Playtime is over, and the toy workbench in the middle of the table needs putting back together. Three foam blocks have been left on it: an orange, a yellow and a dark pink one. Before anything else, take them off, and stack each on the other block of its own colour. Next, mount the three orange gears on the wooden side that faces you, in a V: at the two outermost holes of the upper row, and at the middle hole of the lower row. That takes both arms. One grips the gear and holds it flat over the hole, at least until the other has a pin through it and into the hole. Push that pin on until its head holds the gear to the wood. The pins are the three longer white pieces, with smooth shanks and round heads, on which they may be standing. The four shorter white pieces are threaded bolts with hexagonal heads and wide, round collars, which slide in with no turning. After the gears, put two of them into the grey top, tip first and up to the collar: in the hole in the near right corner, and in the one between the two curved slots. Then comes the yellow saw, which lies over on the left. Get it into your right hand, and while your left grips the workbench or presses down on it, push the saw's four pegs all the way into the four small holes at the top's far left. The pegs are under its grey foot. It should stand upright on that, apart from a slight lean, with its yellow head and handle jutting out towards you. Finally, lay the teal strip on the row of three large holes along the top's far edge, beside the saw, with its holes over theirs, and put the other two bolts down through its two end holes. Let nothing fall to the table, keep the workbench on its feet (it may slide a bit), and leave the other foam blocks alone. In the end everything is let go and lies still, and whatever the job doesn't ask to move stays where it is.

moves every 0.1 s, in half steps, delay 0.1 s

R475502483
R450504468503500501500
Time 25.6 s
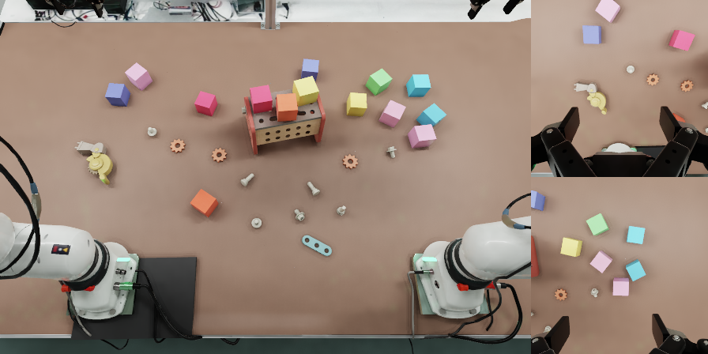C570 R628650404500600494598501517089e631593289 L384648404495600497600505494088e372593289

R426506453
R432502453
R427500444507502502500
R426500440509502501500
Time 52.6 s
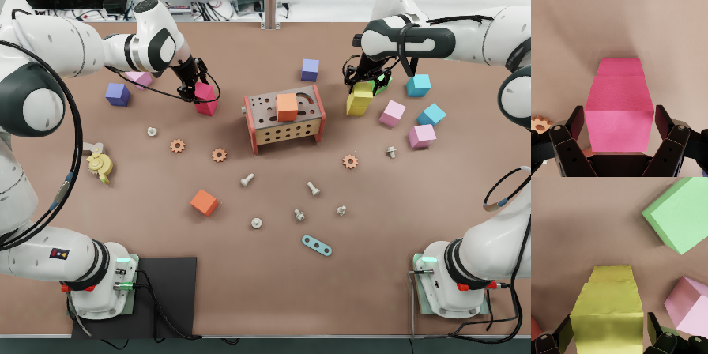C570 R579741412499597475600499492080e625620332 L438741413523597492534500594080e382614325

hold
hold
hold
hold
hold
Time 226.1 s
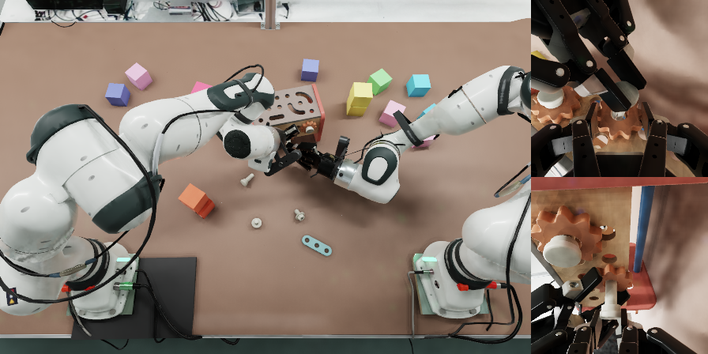C570 R512739362414511550503599483025e649646345 L514742372540579546421555473051e427620294

hold
hold
R500500500
R499500503
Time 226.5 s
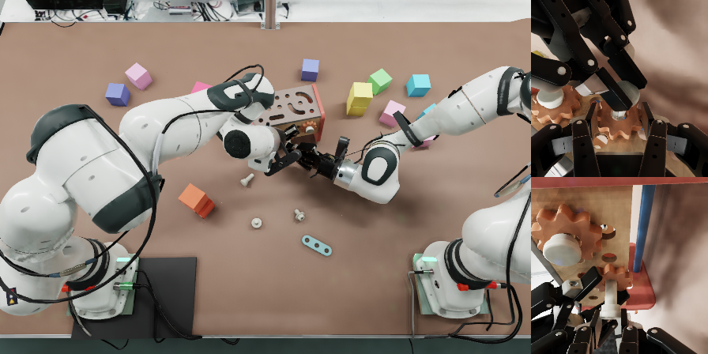C570 R512739362414511549504599484025e649646345 L514742372540579546421555473051e427620294

hold
R497500505
R497500505
R497500505
R496500506
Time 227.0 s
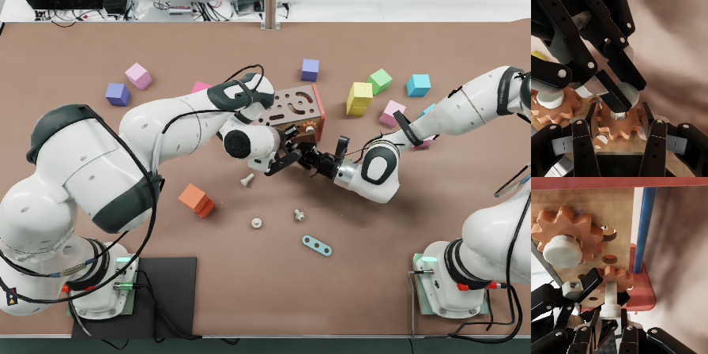C570 R512739362414511550504599485025e649646345 L514742372540579546421555473051e427620294

R496502506
R496502506e501504502
R497502503e503506501 L501500497
hold
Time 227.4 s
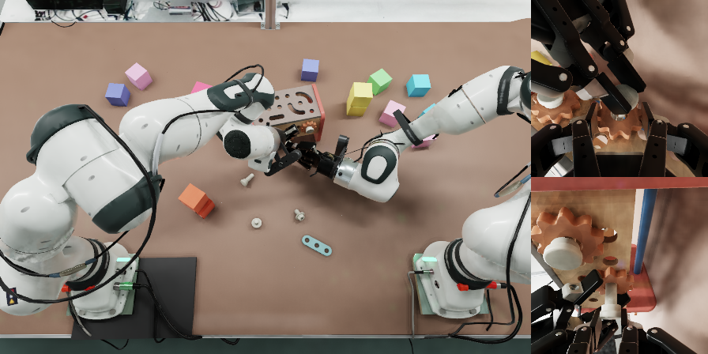C570 R511740363414512549505599485025e649646345 L514742372540579546421555473051e427620294

L499500498
R496500501
R496500501 L496500501
R496500501 L496500501
R496502501 L494500500
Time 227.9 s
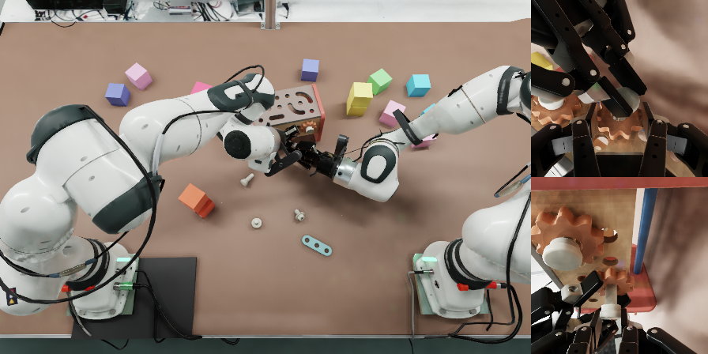C570 R511740363414512549505599485025e649647345 L514742371540579546421555473051e427620294

R494500500 L494500500
R494500500 L494500500
R494500500e505512503
R494500500e505512503
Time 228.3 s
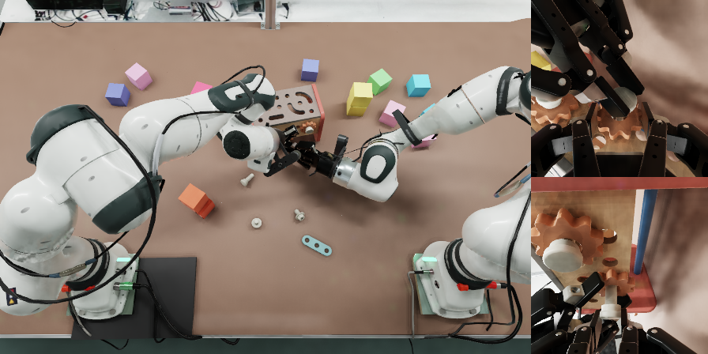C570 R511740363414511549504599485025e649647345 L513742371539580546421555473051e427620294

R494500500
R496502499
R496502499 L504498501
R496502499 L504498501
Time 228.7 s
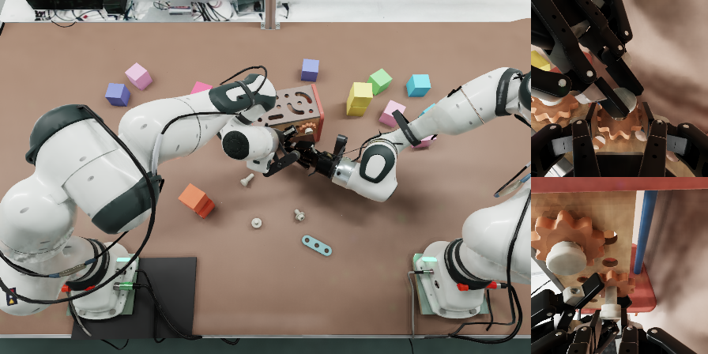C570 R510740363414511550504599485025e650649345 L513742371539580546421555473051e427620294

R496500499 L504500501
R493500498
R496500499
R496502499
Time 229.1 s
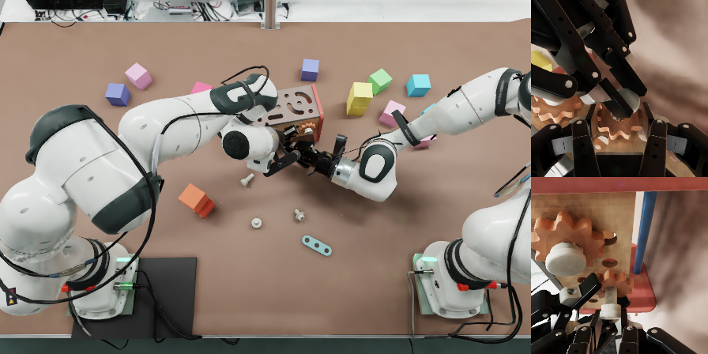C570 R510740364414511550504599485025e650649345 L513742371540579546421555473051e427620294

R496502501
hold
Re504508501
Re504508501
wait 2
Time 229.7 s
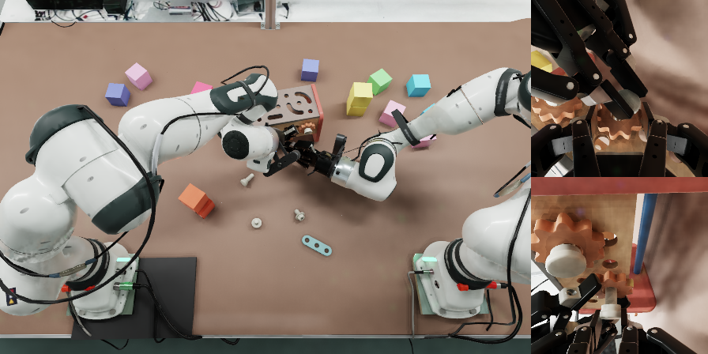C570 R510740364414512549504599485025e650650346 L513742371540579546421555473051e427620294

hold
hold
hold
hold
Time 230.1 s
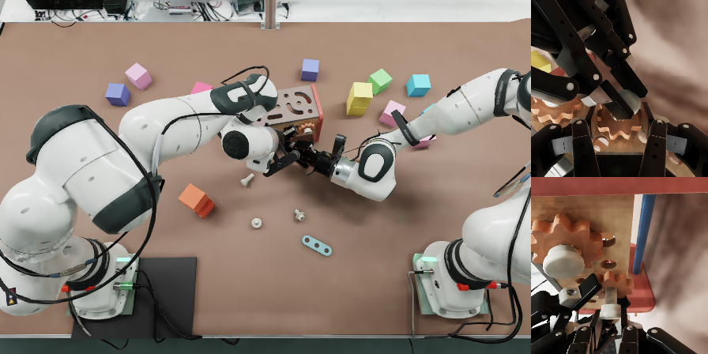C570 R510740364414512549504599485025e650650346 L513742371540579546421555473051e427620294

hold
L504498501
L504498501
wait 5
R498498501500502500490
R496500501500504500490
R496500501
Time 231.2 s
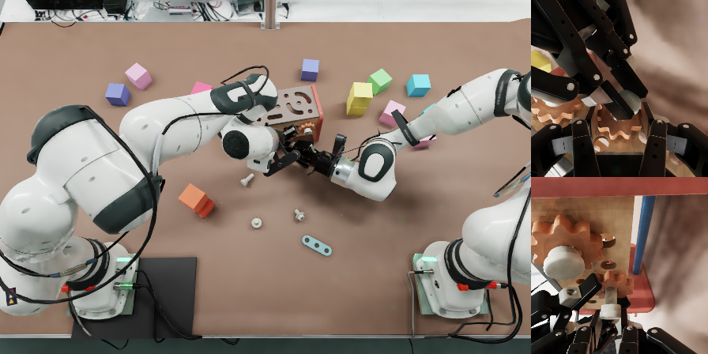C570 R510740364414512550505599485025e651651346 L513742372540579546422555472051e427620294

R496500501
R496500501
R496500501
R496500501498502501490
R496500501498500501490
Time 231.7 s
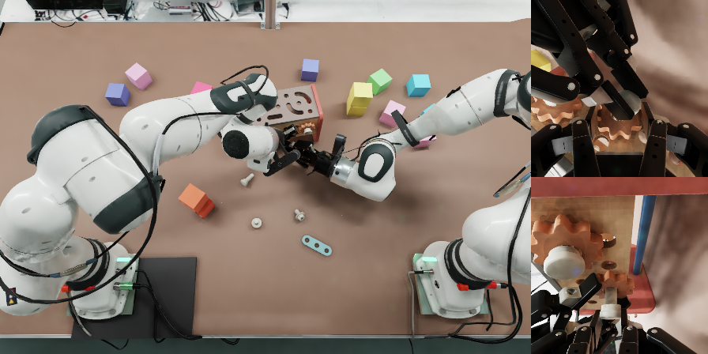C570 R509740364414512550504599485025e651651346 L513742372540579546422555472051e427620294

R498500501498496501490
R498498501498494501490
R499498503499492503490
R499498503499490503490
R501498504499488503490
R501498504499486503490 L503498497
R501498504499486503490 L503498497
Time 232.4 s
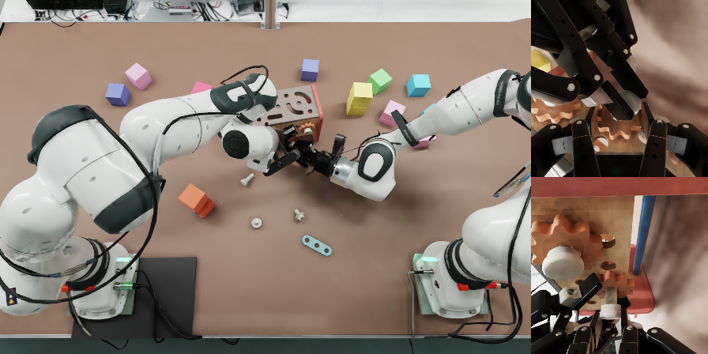C570 R509740364414512550505599485025e651651346 L513742372540579546421555472051e427620294

R502498506497486503490 L503498497
R501498508497488503490e508496498 L503498497
R501498508497488503490 L503498497
R501498510497488503490 L503498497
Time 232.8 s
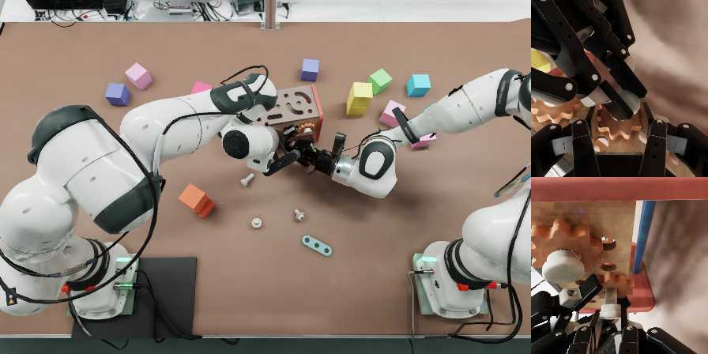C570 R510740364412512547505599485025e652651346 L513742372540579546421555472051e427620294

R499498511497490505490 L503498497
R500498513497490505490 L503498497
R500498513497490505490 L503498497
R500500513497490505490 L503498497
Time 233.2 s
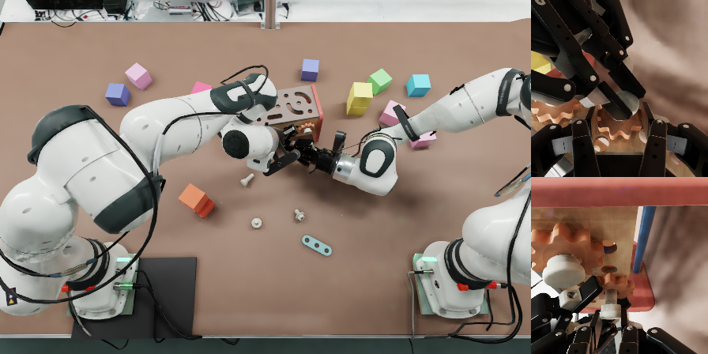C570 R510740365411511545505599485025e652651345 L513742372540579546421555473051e427620294

R500500513497490505490 L503498497
R500500513497490503490 L503498495
R499500511497492503490 L503500495
R499500509497492503490 L503500495
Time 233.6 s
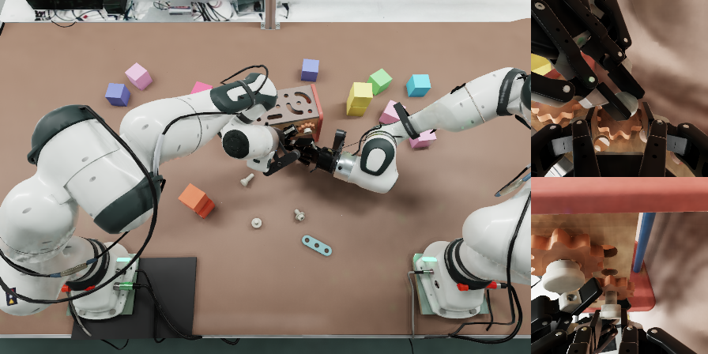C570 R510740366411511543505599485025e653651345 L513742372540579546421555473051e427620294

R500500506497492503490 L503500495
R500500506497494503490 L503500495
R500500506497494503490 L503500495
R500500506497494503490 L503500495
R500500506497494503490 L503500495
R500500506497494503490 L503500495
R500500506497494503490 L503500495
R500500506497494503490 L503500495500500500516
R500500506497494503490 L503500495500500500516
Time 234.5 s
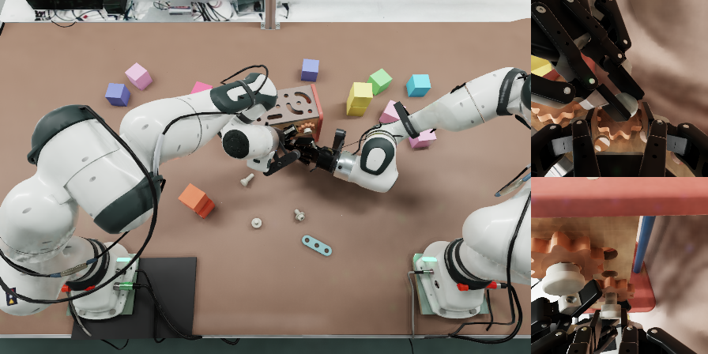C570 R510740366410511543505599485025e653651345 L513742372540579546421555473051e427620294

R500500506497494503490 L503500495500500500516
R500500506497494503490 L501500496500500500511
R502500506497494503490 L489506499
R501500504 L485508505
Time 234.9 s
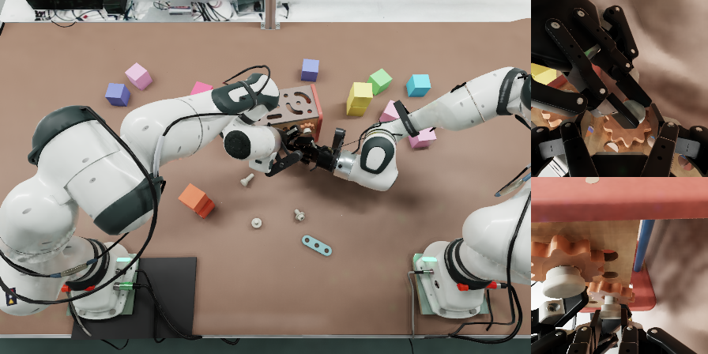C570 R509740366409510541504599485025e653651345 L515741371541579545421556474067e428620294

R503502503 L483508506
R503502501 L483506506
R504502501 L485506505
R504502501 L489504504
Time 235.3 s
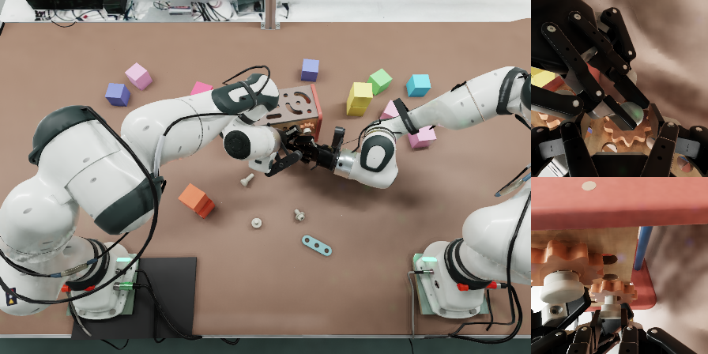C570 R509740366409510540504599484025e653651345 L514742371541579546421556473067e428620294

R504502501 L492502501
R504502501 L496500499
R504502501 L499498498
R504502501 L501496497
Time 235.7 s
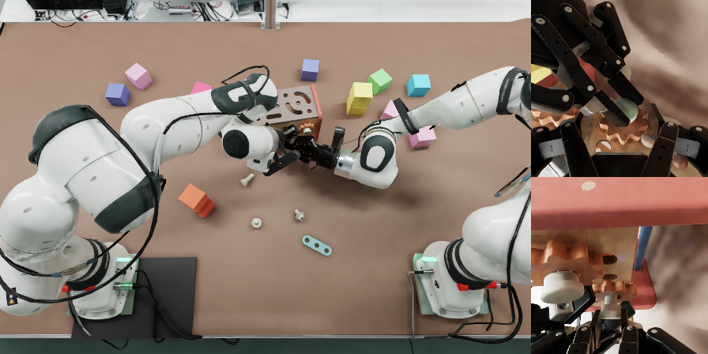C570 R509740366409510540504599484025e653651345 L513743372540580546421555473067e428620294

L501496497
R504502501500502500517 L497490497
R504502501500502500517 L494482496
R504502501500502500517 L489476493
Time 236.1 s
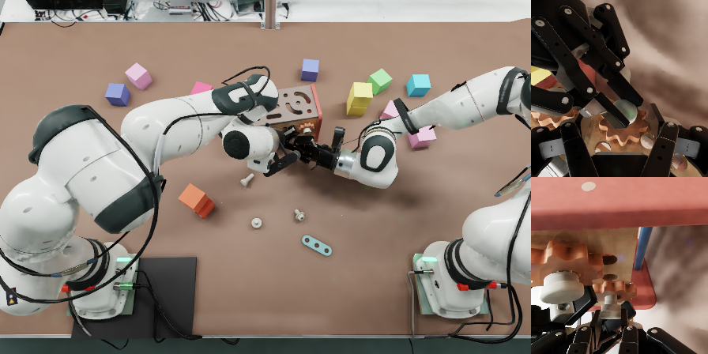C570 R509740367409510540504599484033e653651345 L513743372540579546421555473067e427620294

R502500499500502500509 L487470492
R502500499 L476456485
L466442479
R503498491 L459432478
